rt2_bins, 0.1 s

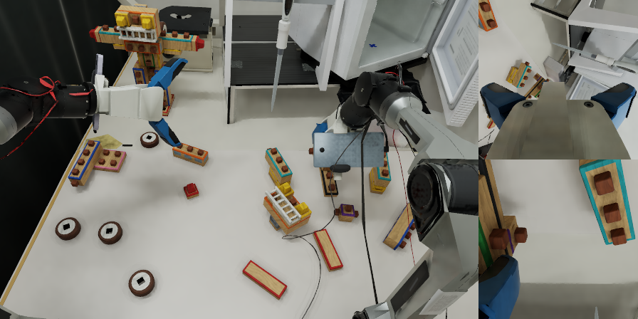R 453 -280 112, 41 0 -91, 0 100 0, 29. L 427 64 246, 50 -76 -40, 52 -10 85, 47. Camera -136 -16 705, 66 -5 -75, -3 -100 5

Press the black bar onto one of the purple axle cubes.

0 132 126 124 127 124 128 255 128 128 128 128 128 128 170
